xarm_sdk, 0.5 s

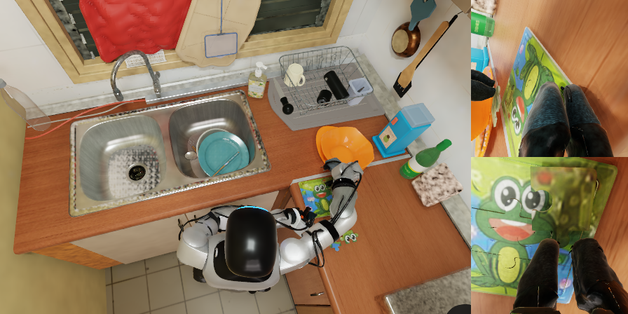R 292 -337 36, 6 3 -100, 42 -91 0, 12. L 188 -261 13, 22 -88 -43, -47 29 -84, 0. Camera -118 26 1010, 47 2 -88, 7 -100 2
right.set_servo_cartesian([292.4, -337.3, 36.4, -180.0, -4.0, 24.8])
right.set_gripper_position(129)
left.set_servo_cartesian([187.6, -261.4, 13.0, -117.0, -20.3, -155.6])
left.set_gripper_position(0)

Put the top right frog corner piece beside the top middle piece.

right.set_servo_cartesian([289.5, -340.6, 38.1, -180.4, -3.3, 24.3])
right.set_gripper_position(58)
left.set_servo_cartesian([191.8, -245.9, -12.3, -123.2, -19.7, -151.9])
